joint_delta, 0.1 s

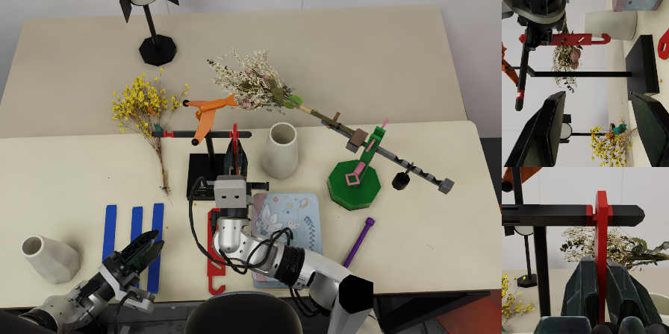R joints -54 -9 52 1 23 9 -70, 376 8 205, 96 -7 25, -7 -100 1, 5. L joints -31 98 -74 -13 31 -14 60, 239 158 113, 67 -75 -1, 0 1 -100, 49. Camera -9 -3 864, 46 -2 -89, -5 -100 -1

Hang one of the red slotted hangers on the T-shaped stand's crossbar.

R500501502499494499500495 L500500500500500500500499
